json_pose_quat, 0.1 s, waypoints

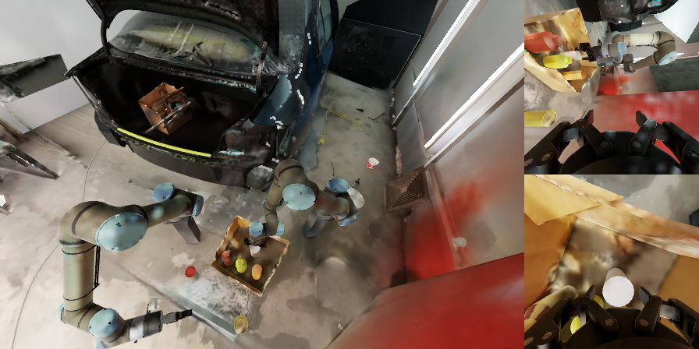R -173 -2 243, 0 0 -100, -19 -98 0, 87. L -517 292 504, 19 -97 -14, -6 -15 99, 87. Camera -578 33 1508, 63 -8 -77, -7 -100 4
{"right": {"position": [-0.173, -0.002, 0.243], "rotation": [0.002, -0.995, 0.095, -0.001], "gripper": 0.087}, "left": {"position": [-0.517, 0.292, 0.504], "rotation": [0.651, 0.752, 0.040, 0.089], "gripper": 0.087}}

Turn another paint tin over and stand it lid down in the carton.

{"right": {"position": [-0.173, -0.002, 0.260], "rotation": [0.000, -0.995, 0.098, 0.001], "gripper": 0.088}, "left": {"position": [-0.517, 0.293, 0.504], "rotation": [0.652, 0.752, 0.039, 0.089]}}
